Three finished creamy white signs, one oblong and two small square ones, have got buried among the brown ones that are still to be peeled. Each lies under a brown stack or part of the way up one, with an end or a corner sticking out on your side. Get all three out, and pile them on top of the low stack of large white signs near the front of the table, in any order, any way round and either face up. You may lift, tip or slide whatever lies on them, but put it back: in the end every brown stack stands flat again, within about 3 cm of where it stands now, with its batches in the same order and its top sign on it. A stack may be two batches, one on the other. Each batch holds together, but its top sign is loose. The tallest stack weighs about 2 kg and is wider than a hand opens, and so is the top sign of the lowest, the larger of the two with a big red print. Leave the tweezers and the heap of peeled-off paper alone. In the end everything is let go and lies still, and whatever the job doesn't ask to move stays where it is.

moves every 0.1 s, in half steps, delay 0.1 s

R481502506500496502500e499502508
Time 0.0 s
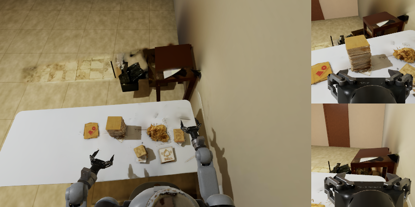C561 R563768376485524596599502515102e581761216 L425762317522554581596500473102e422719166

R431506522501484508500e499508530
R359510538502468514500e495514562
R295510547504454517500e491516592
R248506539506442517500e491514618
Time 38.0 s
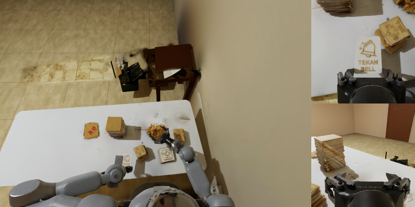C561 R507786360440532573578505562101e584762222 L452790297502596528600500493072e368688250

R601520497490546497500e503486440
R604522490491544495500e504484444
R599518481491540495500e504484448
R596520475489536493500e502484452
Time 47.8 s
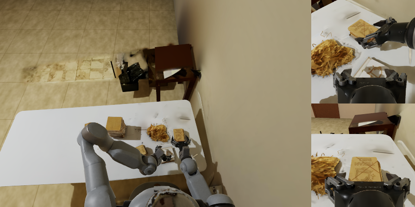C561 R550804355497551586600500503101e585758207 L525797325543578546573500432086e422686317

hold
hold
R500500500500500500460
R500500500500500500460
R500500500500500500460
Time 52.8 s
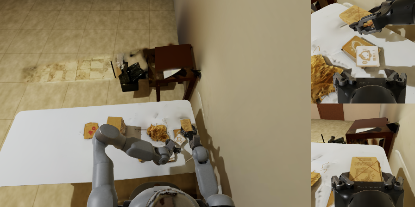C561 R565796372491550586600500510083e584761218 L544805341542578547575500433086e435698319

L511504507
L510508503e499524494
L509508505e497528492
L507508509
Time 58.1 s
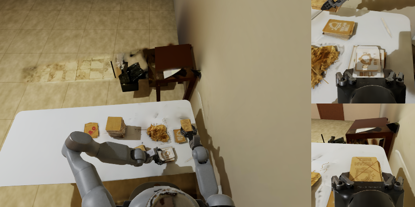C561 R565796372491550586600500510083e584761218 L521806318560578520533499406080e404691307

L500500502
hold
L500500498
L494472497
L487446494
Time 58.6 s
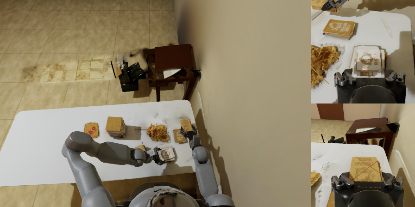C561 R565796372491550586600500510083e584761218 L521805318559578521533500406082e402689305

L471432493
L461434487
L438440483e422466429
L420448475e412468407
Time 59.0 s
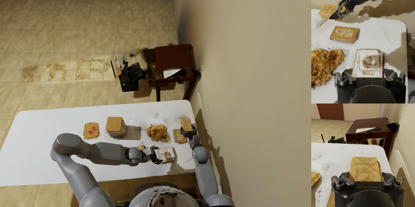C561 R565796372491550586600500510083e584761218 L514793317560577521533500406082e394682299

L428450480
L436456481
L462478484
L489494493
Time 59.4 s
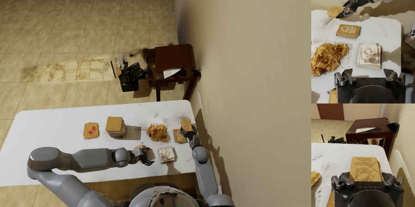C561 R565796372491550586600500510083e584761218 L500783314560577522533500406082e380676283

L499502494
L496504496
L496504496
L496504496
L498502498
L498502498
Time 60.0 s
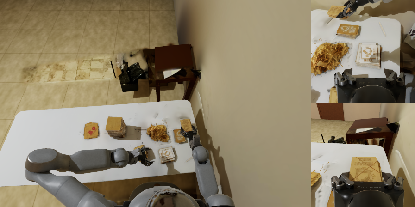C561 R565796372491550586600500510083e584761217 L500783313560577521533500406082e379676282

hold
R493504493e503498494
R471514473500502500490e503494478
R448522448500506498490e501488458
R432526428498506500490e500484448
R434522428498506502490e500484450
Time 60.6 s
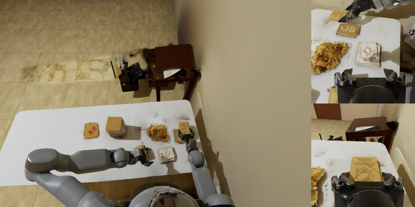C561 R559799365495550586600499506083e584760213 L500783313560577521533500406082e379676282

R456512449e500488466
R478504477e502494486
R496498496
R502496500
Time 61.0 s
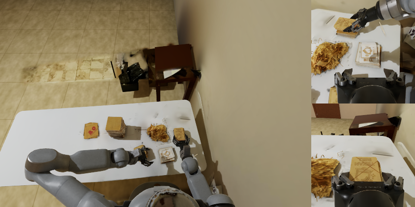C561 R551802356497551586600500504083e584758207 L500783313560577521533500406082e379676281

R502496500
hold
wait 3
R498506500e494502499
R494518495500502500490e494502499
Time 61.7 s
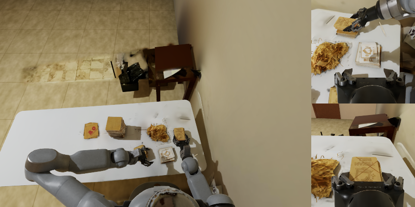C561 R551801356497551586600500504083e584758207 L500783313560577521533500406082e379676281

R495526493e494500497
R495520493e496500500
R498508498
hold
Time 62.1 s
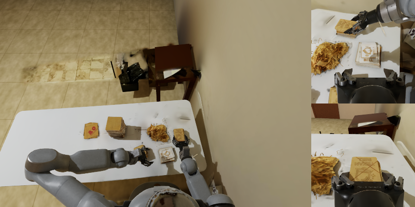C561 R551804355498551586600500503083e584758206 L500783313560577521533500406082e379676281

hold
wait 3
R500500500500500500520
R500500500500500500520
R500500500500500500517
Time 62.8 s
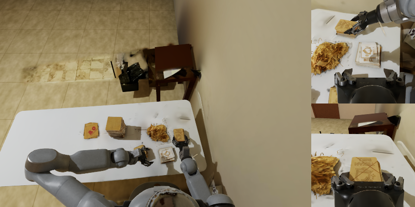C561 R551804355497551586600500503089e584758206 L500783313560577521533500406082e379676281

R500500500498500500506
hold
hold
hold
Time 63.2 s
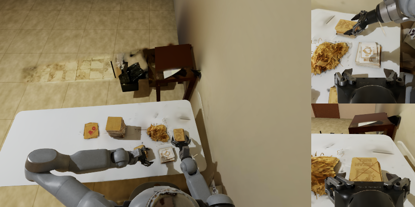C561 R551804356497551586600500503101e584757205 L500783313560577521533500406082e379676281

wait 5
R501468490506498503500e504490480
R506408468516494502500e509474443
R509392461518492500500e510466433
R505438476510496501500e506480462
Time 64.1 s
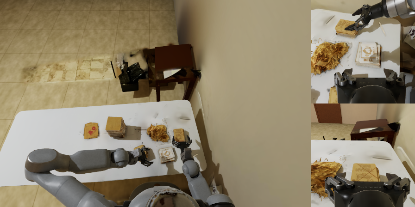C561 R551791351494544590600500507101e584755201 L500783313560577521533500406082e379676281

R503484492
hold
hold
hold
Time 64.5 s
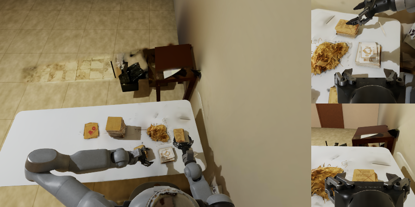C561 R551788350493543590600501507101e585753197 L500783313560577521533500406082e379676281

hold
hold
hold
hold
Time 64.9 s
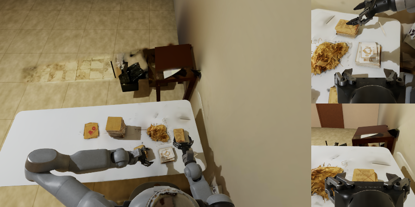C561 R552789350493543590600501507101e585753197 L500783313560577521533500406082e379676281

hold
hold
hold
hold
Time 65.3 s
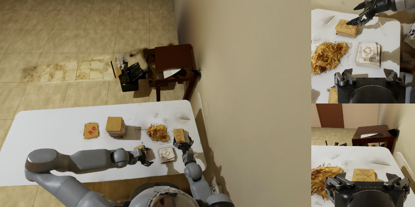C561 R552789350493543590600501507101e585753197 L500783313560577521533500406082e379676281

hold
hold
hold
hold
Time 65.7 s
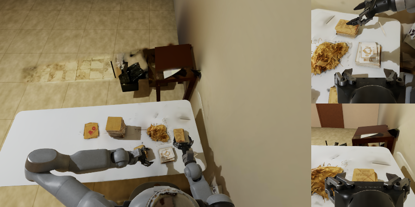C561 R552789350493543590600501507101e585753197 L500783313560577521533500406082e379676281

done
